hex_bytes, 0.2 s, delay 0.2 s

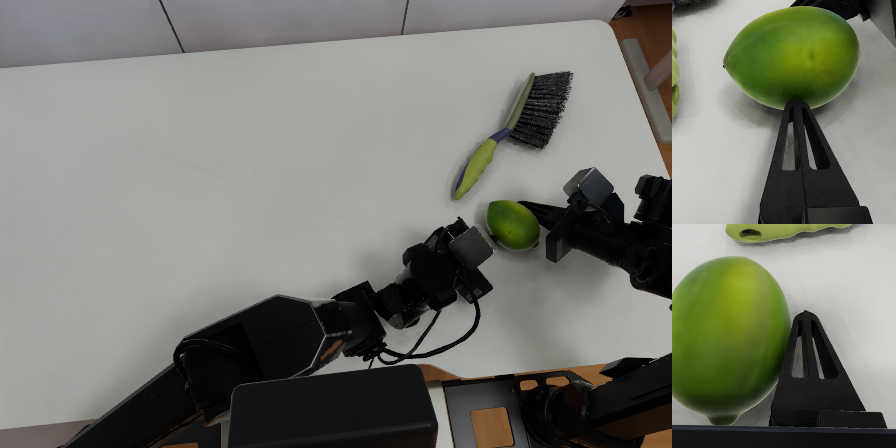R 287 648 262, -63 50 59, 70 5 71, 0. L 225 646 206, 79 25 55, 57 0 -82, 0. Camera 673, 0 94 34, 100 0 0

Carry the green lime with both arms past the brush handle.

80D84A7E68017F9806FFF7FB80C79D800800800FFF
